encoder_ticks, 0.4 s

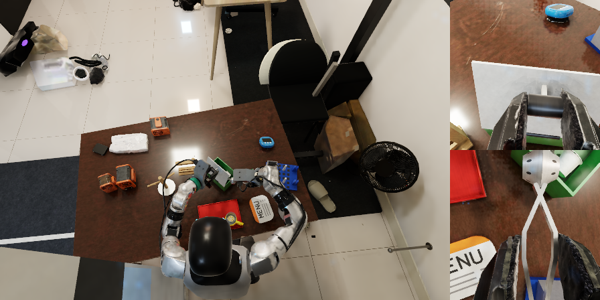R joints -67 -58 42 3 12 35 72, 329 -127 132, 17 42 -89, 99 -10 14, 27. L joints -46 22 -8 -15 -21 66 -23, 372 18 152, 64 -65 -41, -71 -71 0, 28. Camera -32 -31 1135, 46 0 -89, -3 -100 -1
1289,1389,2529,2081,2180,2447,2873,27,1520,2301,1954,1877,1805,2801,1788,28

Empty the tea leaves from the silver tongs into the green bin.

1156,1552,2609,2272,2111,2537,2868,25,1520,2301,1954,1877,1805,2801,1788,22
